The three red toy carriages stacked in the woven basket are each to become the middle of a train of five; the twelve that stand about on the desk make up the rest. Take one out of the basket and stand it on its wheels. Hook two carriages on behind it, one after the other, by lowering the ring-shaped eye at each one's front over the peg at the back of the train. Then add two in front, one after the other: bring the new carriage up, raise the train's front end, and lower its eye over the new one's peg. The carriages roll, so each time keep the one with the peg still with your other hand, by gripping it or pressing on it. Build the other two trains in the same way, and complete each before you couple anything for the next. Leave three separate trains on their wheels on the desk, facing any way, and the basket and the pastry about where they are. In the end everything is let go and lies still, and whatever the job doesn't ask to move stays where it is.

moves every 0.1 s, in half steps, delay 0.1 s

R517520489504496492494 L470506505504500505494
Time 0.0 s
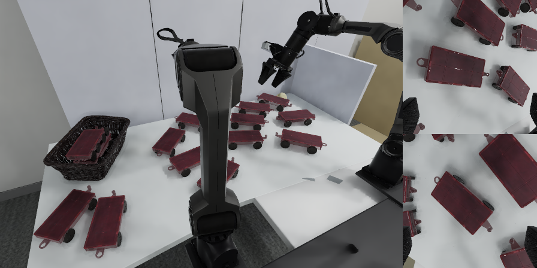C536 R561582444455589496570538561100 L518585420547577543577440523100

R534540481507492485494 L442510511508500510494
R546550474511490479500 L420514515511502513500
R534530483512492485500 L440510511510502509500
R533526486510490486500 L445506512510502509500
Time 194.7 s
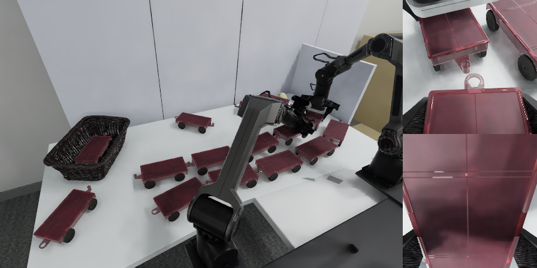C536 R636634475519596521425501566075 L608629444569558543553501415075

R485502482 L503482501
R484502480 L503484501
R485504482 L503488501
R485502482 L503498501
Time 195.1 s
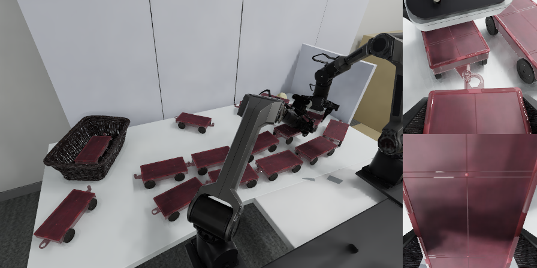C536 R634634474519596521425500566075 L608627444570557544552501415075

R484502480 L501506502
R484504480 L501508502
R488502485 L501510502
R491502488 L500512500
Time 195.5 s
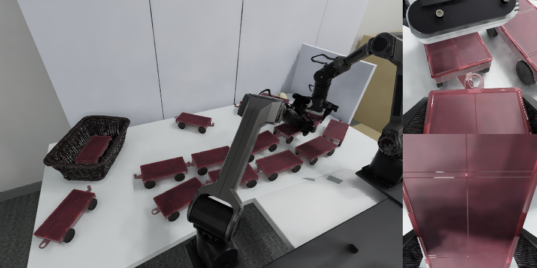C536 R633634472519596521425500566075 L608627444570556544552502415075

R494502489 L500514500
R495502491 L500514500
R495502491 L500514500
R495502491 L498514501
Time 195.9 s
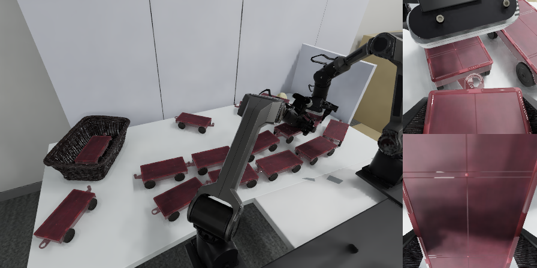C536 R632634472519596521425500566075 L608626444570556544552502415075

R495502493 L498516501
R498502494 L500512500
R499502496 L500506500
hold
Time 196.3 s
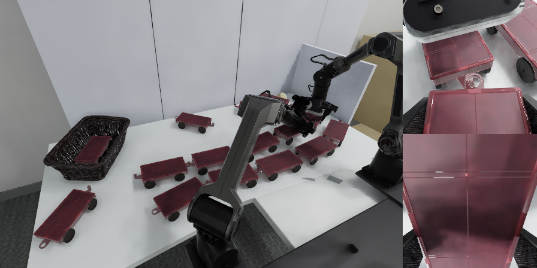C536 R632634471519596521425500566075 L608628444570557543552501415075

hold
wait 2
L494500507
L492500512
L492500512
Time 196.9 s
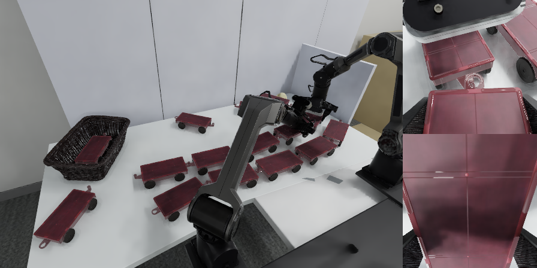C536 R632634471519596521425500566075 L608628444570556544552501415075

L491500510
L492500507
L493500505
L493500505
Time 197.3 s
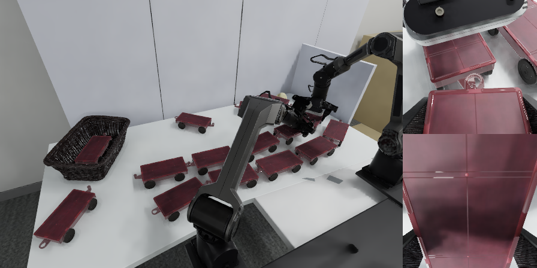C536 R632634471519596521425500566075 L608628445570556544552502414075

L493500505
L493504505
L495506504
L497510503
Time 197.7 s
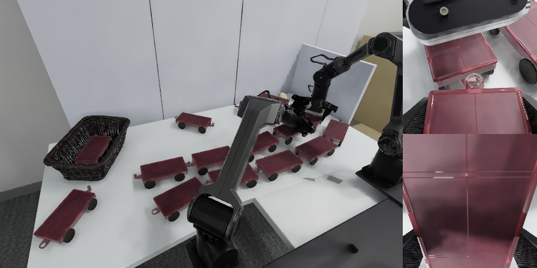C536 R632634471519596521425500566075 L608628445570556544552502414075

L498510501502498499490
L498510501
L498510501
R502500499 L496514501
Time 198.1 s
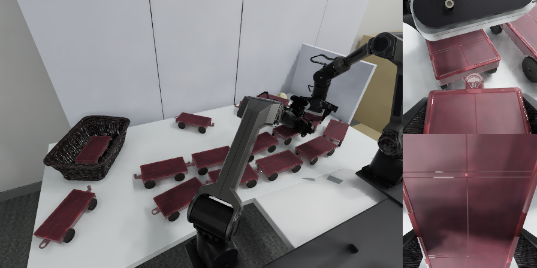C536 R632634471519596521425500566075 L608629446571555544552502415075

R501498497 L496518501
L496522501
L496522501
L496516501
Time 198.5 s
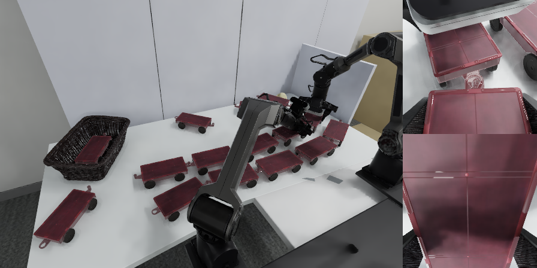C536 R632634471519596521425500566075 L608631445571555544552501415075

L496512501
L494512502
L494512502
L494512502
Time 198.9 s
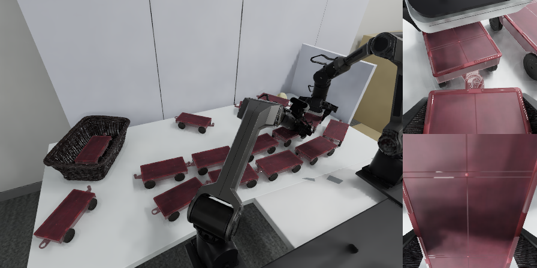C536 R632634471519596521425500566075 L608631445571555544552502415075

L494510502
L496510500
L496510500
L496508500
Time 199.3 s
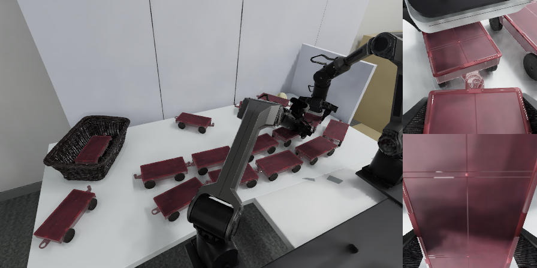C536 R632634471519596521425500566075 L608631445571555544552502415075

L497508499
L497506499
hold
L501492502
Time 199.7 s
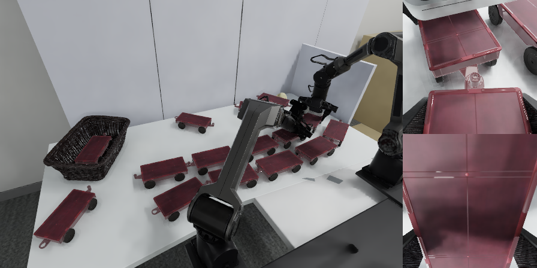C536 R631634471518596521425500566075 L608634445570556544552501415075

L503490501
L503490501
R502498499500500500514 L503488501500502500520
R503496501500500500513 L503488501500502500520
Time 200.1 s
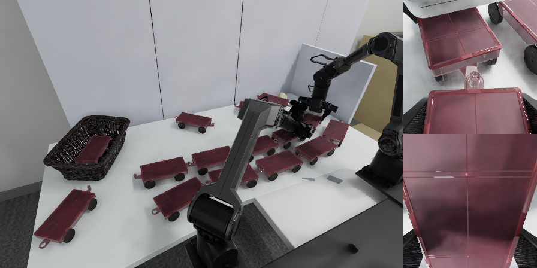C536 R631634471518596521424500565076 L607634445570556544552501415078

R497452503500502500509 L499442503502500499509
R489404510503506503500 L498396501
R467408525506518511500 L485388501
R446436537511526517500 L472408500499500498500
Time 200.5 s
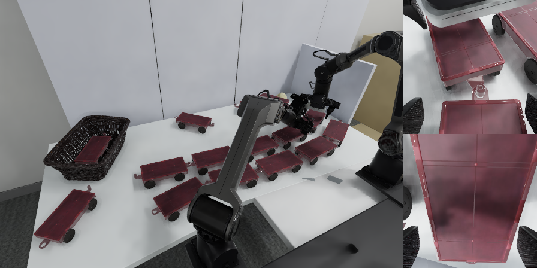C536 R632627470520596519425502566086 L607624446569556546554503416091

R434470540510534520508 L460440496497500499500
R430484541510538522508 L454458496494498502500
R429492539508540523500 L451462495
R427492540506540523500 L452458497496498501500
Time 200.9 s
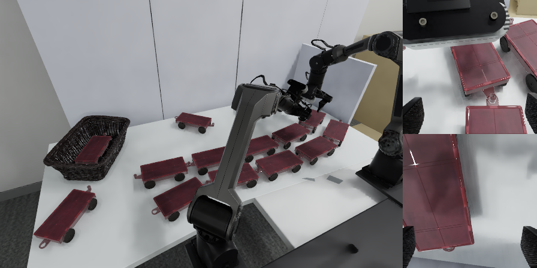C536 R622622475514597520437493577093 L600612448568555548556504417091

R427492540506538523500 L447464496498498501500
R425490539505538524500 L443474496498496501500
R426490536505536524500 L437490496
R426490536503536526500 L435498496496498501500
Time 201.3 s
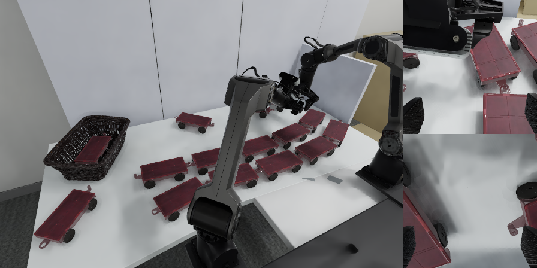C536 R611622480507598519454486588093 L590606449566556551559504419091

R423490535503536526500 L435502496496496501500
R423490535502534527500 L435502496
R423488533501534525500 L437500496498496501500
R422488531499532526500 L438500495
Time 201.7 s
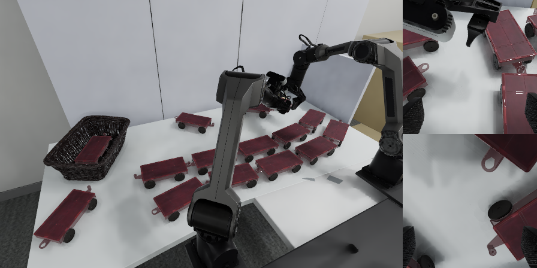C536 R600622484498598518472482594093 L577606450563557553562504422091

R421488529497532527500 L436500494498496501500
R421488529498532529500 L436500494498496501500
R421488527496530529500 L438500493498496501500
R420486525496530529500 L438498493498498501500
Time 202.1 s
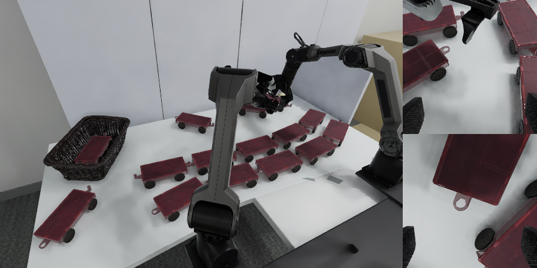C536 R589622488488598516490482598093 L565606450559558556565505425091

R420486525493528528500 L437498491498498501500
R419484524493528528500 L438500489496498501500
R420484521493526528500 L438500489496498501500
R422484520491526527500 L438500489496496501500
